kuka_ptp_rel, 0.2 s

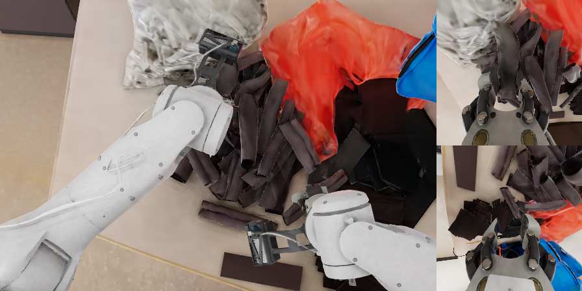R joints -14 -43 13 -120 -31 -38 88, 372 -138 147, 23 5 -97, 92 32 23, 47. L joints 27 -80 -36 -72 50 29 -75, 569 43 127, 44 -9 -89, -27 -96 -4, 34. Camera 233 10 1123, 24 2 -97, 9 -100 0

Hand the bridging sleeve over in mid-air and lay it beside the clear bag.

R: PTP_REL {A1 0.92, A2 -2.45, A3 -8.05, A4 -2.73, A5 -10.41, A6 -3.43, A7 -2.14}
R: GRIP(45.8)
L: PTP_REL {A1 -0.50, A2 1.02, A3 -0.09, A4 -2.17, A5 -0.04, A6 0.72, A7 -1.76}
L: GRIP(0.0)
